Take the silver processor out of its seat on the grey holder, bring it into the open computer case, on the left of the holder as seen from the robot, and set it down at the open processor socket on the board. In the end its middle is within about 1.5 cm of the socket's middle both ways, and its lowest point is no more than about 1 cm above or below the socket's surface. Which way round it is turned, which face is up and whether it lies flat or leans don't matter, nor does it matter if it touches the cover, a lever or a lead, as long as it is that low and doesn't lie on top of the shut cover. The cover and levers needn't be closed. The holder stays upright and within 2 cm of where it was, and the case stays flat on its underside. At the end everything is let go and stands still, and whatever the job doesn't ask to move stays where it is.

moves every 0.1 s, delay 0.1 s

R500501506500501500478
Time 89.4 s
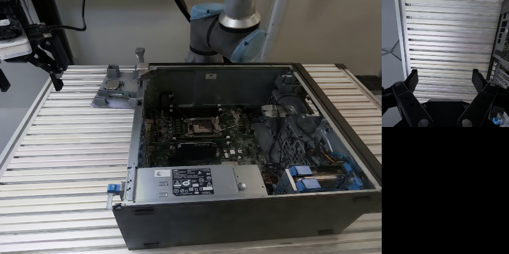C544 R430568346497600503599503513088

R501502513500501500478
R502504530499503499478
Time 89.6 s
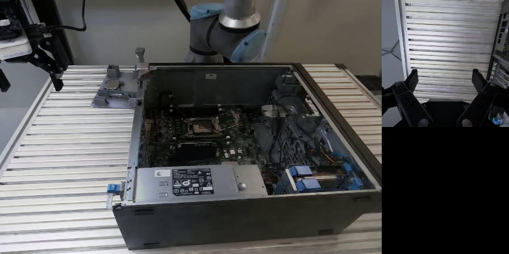C544 R430569346497600503599502513088

R503504544499505499490
R505507566498506499487
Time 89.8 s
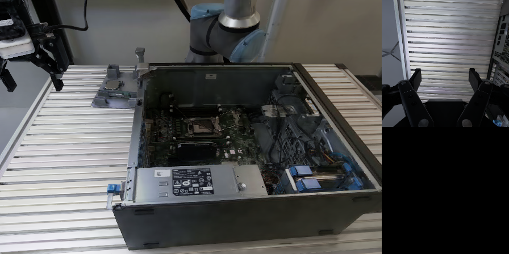C544 R430569349497600503599502512072

R507509583498508499500
R508511598498508499500
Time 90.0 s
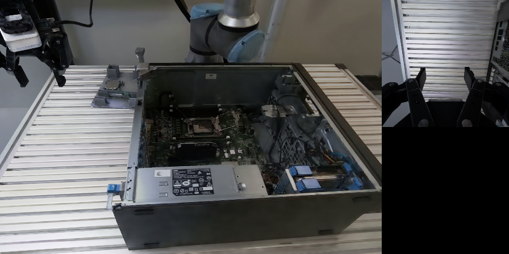C544 R430570356498600503600502509066

R509513607498508499500
R510514612498508499500
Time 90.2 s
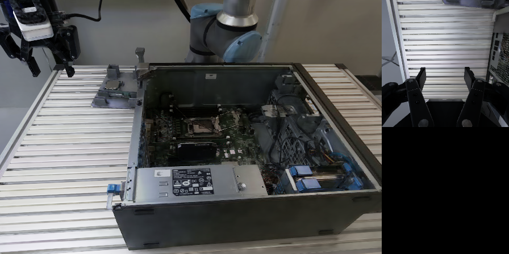C544 R431571367499600502600501506066

R510515614498507499500
R511522613498505499500
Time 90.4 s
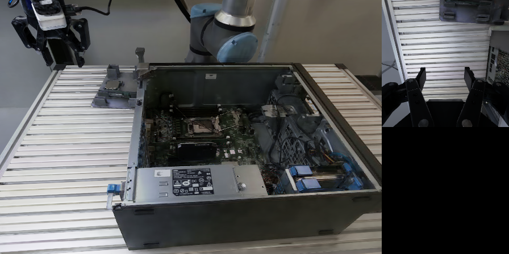C544 R431573381499600502600501503066

R511530612499504499500
R512546602
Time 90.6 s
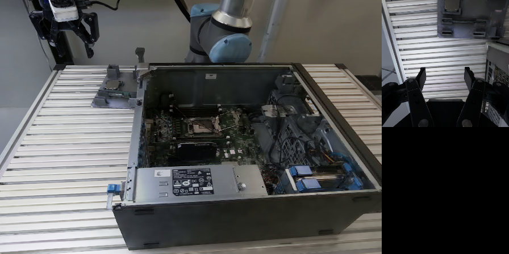C544 R432575395500600501600500500066

R512560594
R512570575
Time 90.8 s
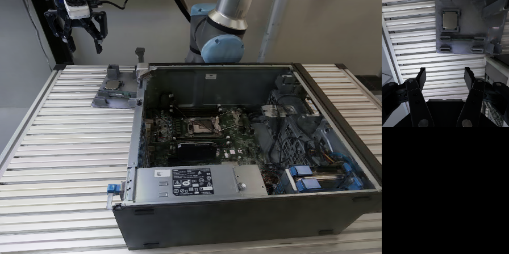C544 R433580408500600501600500499066

R511576560
R510572542
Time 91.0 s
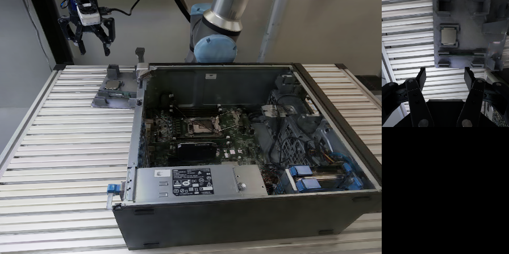C544 R434588418501600501600500498066

R509567529
R507554518
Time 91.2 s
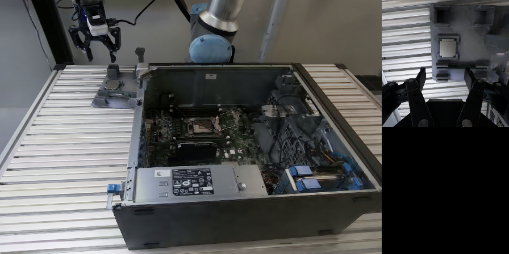C544 R435597424500600501600500498066

R505542511
R503527506
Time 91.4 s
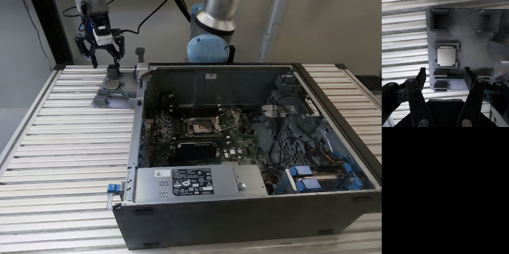C544 R436604426500600501600500498066

R502516504
R501509502
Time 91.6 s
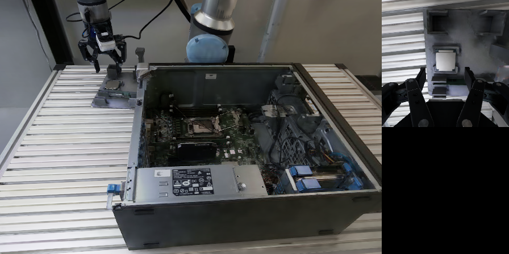C544 R437609427500600501600500498066

R501504501
R501502500
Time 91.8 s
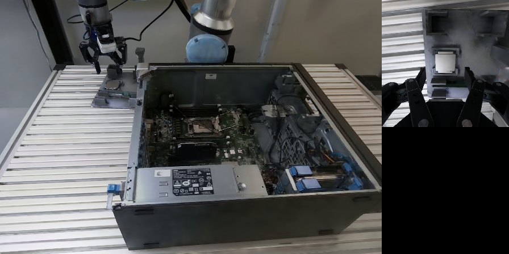C544 R437609427500600501600500498066

hold
hold
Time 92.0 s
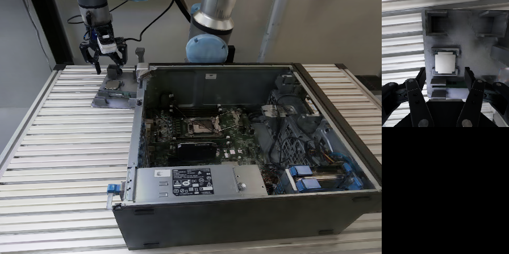C544 R437610427500600500600500498066

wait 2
R500505500
R500510500
R500519500
R500526500
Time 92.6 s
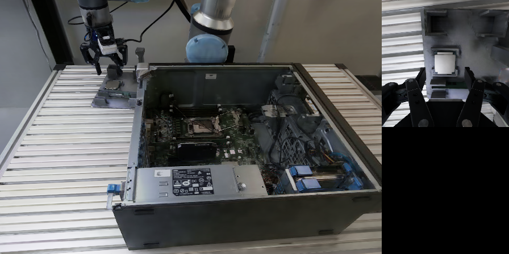C544 R437611427500600500600500498066

R500527500
R500527500
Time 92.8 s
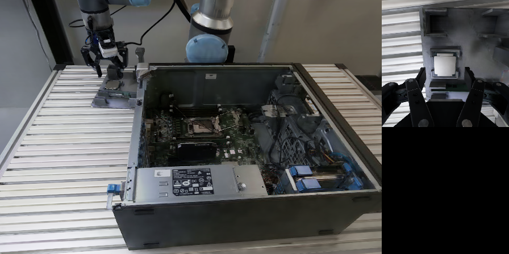C544 R437614427500600500600500498066

R500523500
R500519500
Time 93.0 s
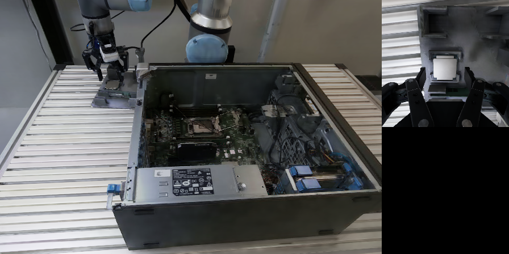C544 R437618427500600500600500498066

R500513499
R500508499
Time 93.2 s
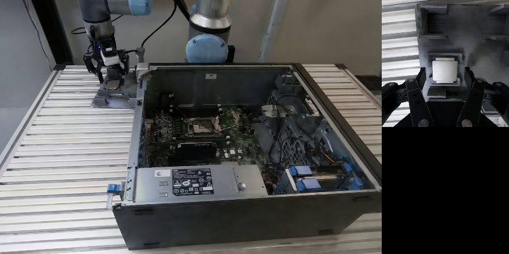C544 R437619427500600500600500498066

R500504499
R500502500
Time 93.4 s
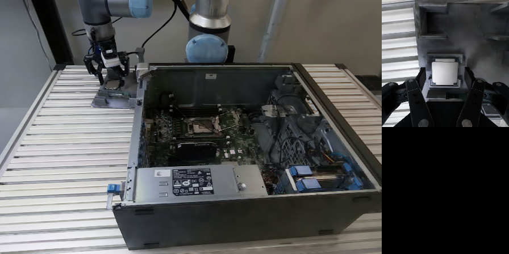C544 R437620427500600500600500498066

hold
hold
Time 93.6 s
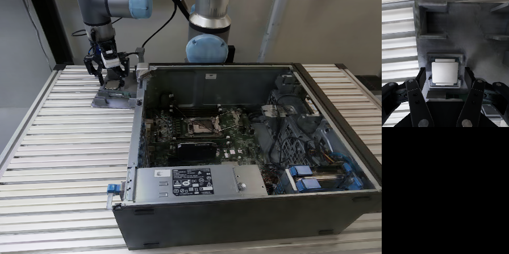C544 R437621427500600500600500498066

hold
hold
R500500500500500500460
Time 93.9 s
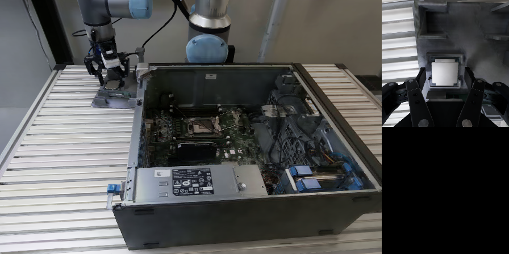C544 R437621427500600500600500498066

R500499500500500500460
R500499500500500500460
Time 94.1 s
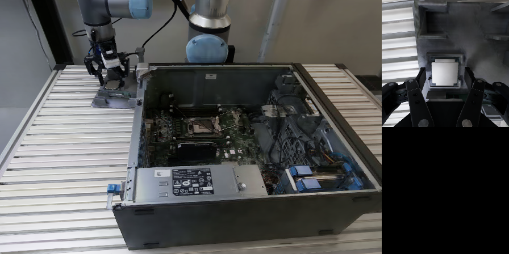C544 R437621427500600500600500498066

hold
R500499500500500500460
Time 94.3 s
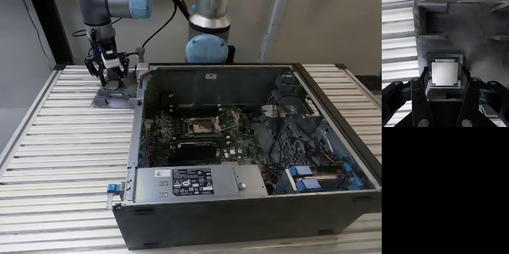C544 R437621427500600500600500498050

R499499500500500501460
R499499500500500501460
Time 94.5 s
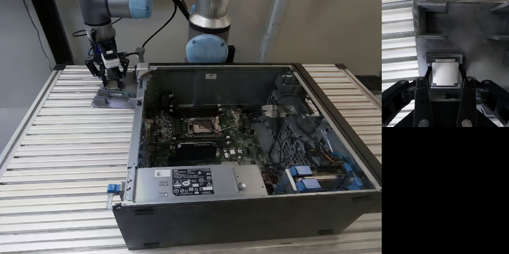C544 R437621427501600500600499498045

R499500500500500501460
R500493500
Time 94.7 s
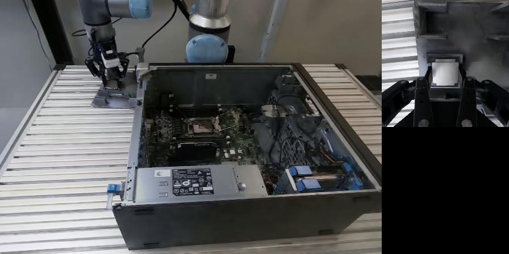C544 R437621427500600500600500498045

R500486499
R500467498
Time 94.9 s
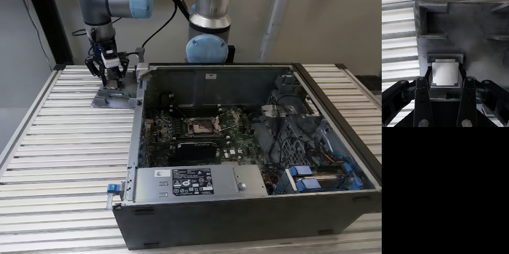C544 R437620427500600500600500498045

R500451497
R500427495
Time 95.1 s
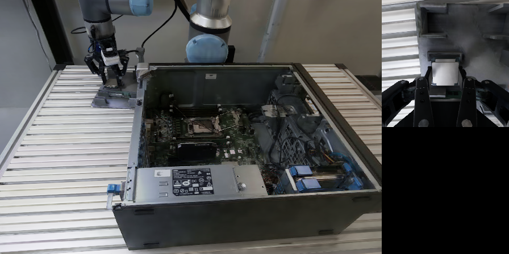C544 R437616427500600500600500498045

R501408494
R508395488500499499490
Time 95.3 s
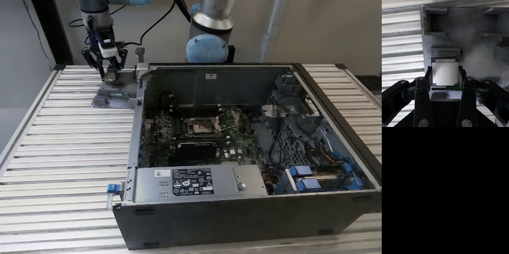C544 R437610427500600500600500498045

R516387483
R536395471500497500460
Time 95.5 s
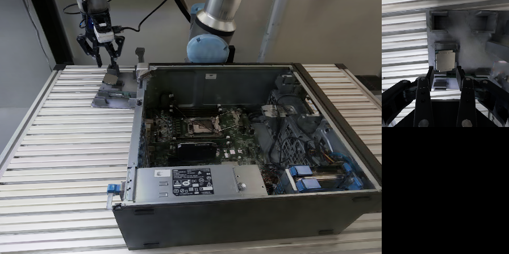C544 R437598426500600500600500498039

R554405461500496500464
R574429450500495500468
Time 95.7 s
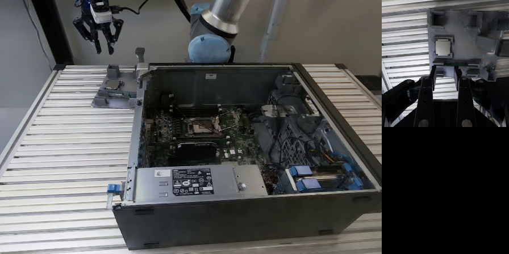C544 R440584423500600500600500499030

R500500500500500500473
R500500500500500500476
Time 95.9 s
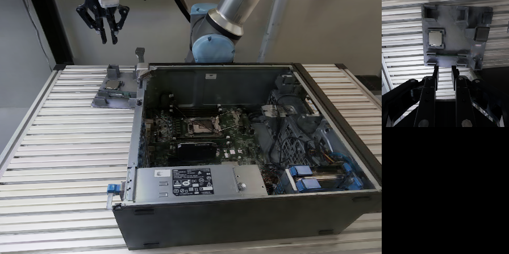C544 R447575417500600500600500501017

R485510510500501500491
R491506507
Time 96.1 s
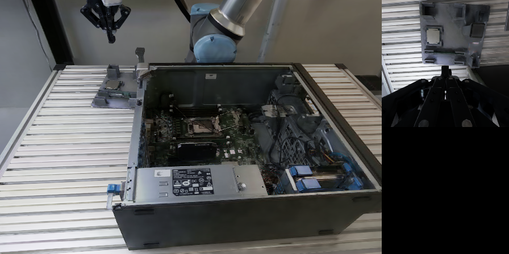C544 R447575417499600500600501501000

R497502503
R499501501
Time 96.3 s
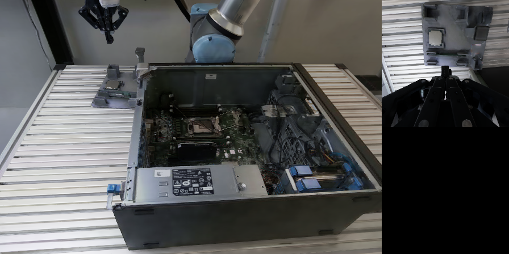C544 R446576418499600500600501501000

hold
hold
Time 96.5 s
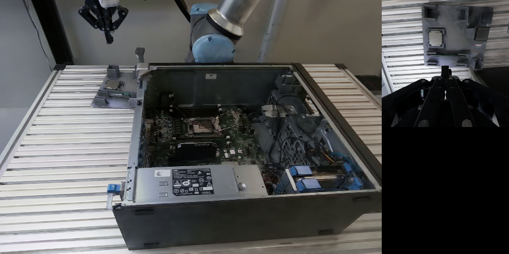C544 R445576419499600500600501501000

hold
R496504504500500500540
R493506507500501500540
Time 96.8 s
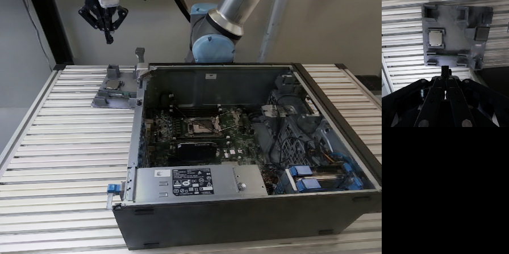C544 R445576419500600500600500501000

R484516515500501500540
R478525521500502499540
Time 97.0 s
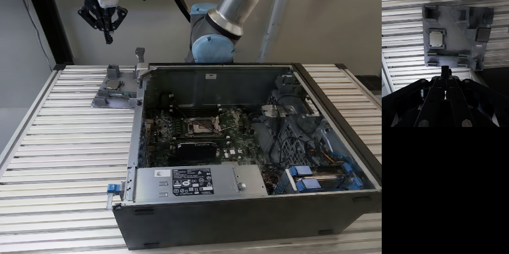C544 R445577419500600500600500501005

R474542525500502499540
R473557528500502499540
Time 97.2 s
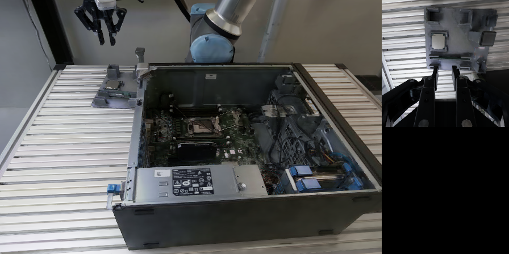C544 R442580422500600500600500500033

R480568522500501499526
R487574517500501500526
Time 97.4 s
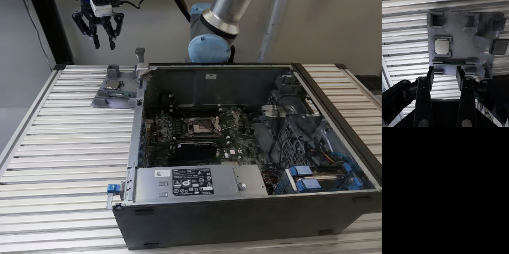C544 R439586425500600500600500499043

R494570510500500500520
R499563506500500500507
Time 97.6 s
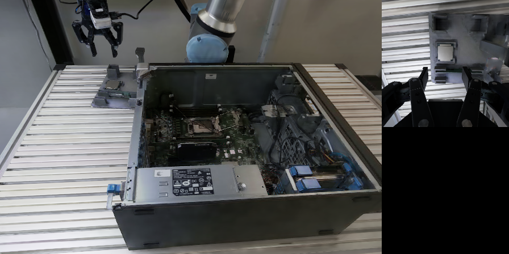C544 R436595427501600500600499499062

R501550503
R502538502
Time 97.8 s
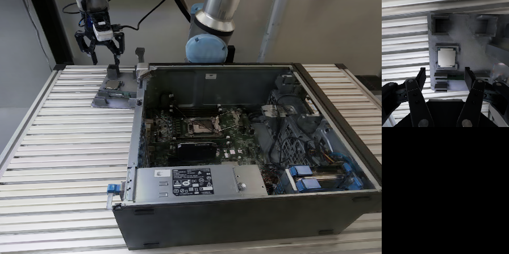C544 R436602428500600500600500499066

R501525501
R501515501
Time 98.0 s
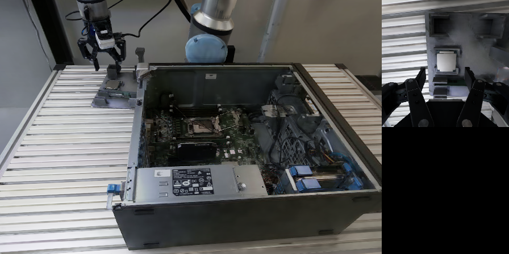C544 R436607428501600500600499499066

R501508500
R501504500
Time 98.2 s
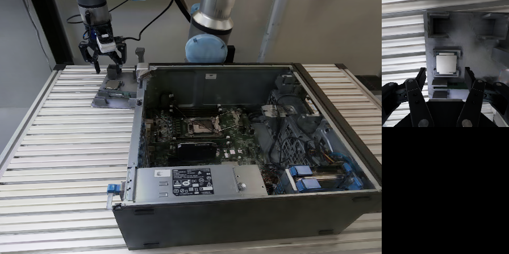C544 R436610428501600500600499499066

hold
hold
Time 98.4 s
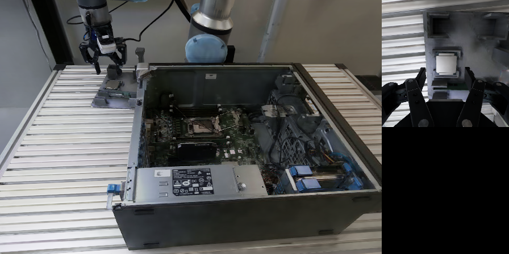C544 R436610428501600500600499499066

hold
hold
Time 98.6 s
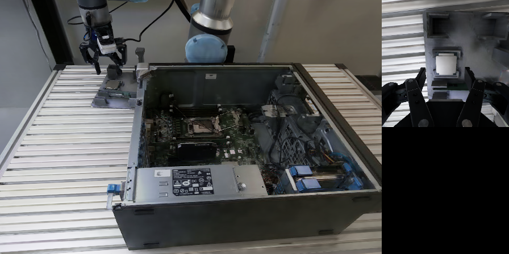C544 R436610428501600500600499499066

hold
R500504499
R501509498
R502518497
R502525497
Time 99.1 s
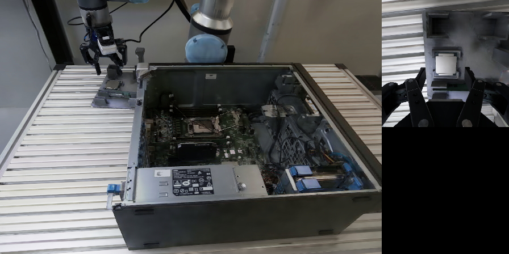C544 R437611428501600500600499499066

R502527497
R502526498
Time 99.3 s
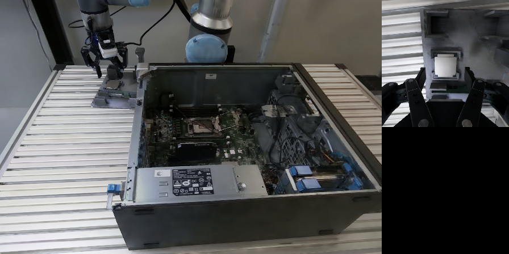C544 R437614428501600500600499499066

R502522498
R501518499
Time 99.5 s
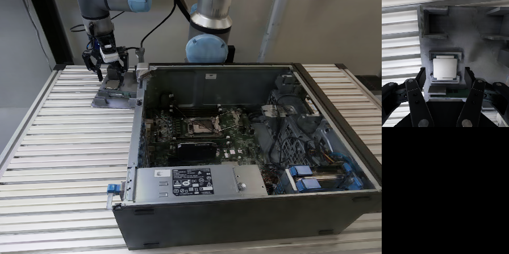C544 R437617427501600500600499499066

R501512499
R500508500
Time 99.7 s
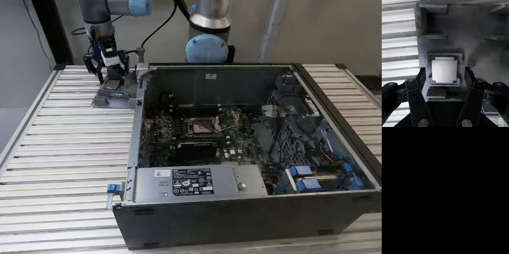C544 R437620427501600500600499499066

R500504500
R500502500
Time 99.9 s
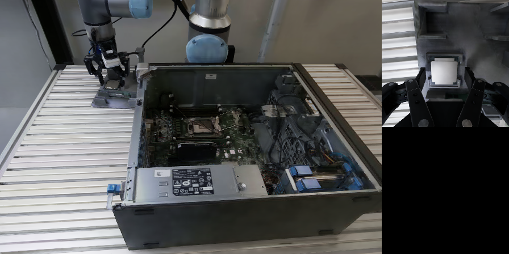C544 R437621427501600500600499499066

hold
hold
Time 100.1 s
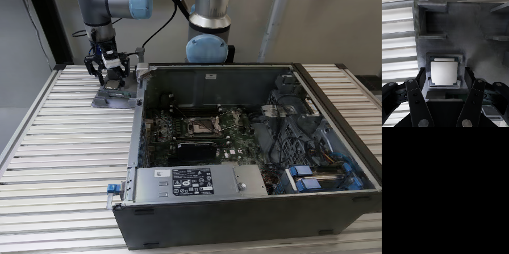C544 R437621427501600500600499499066

hold
R500500500500500500460
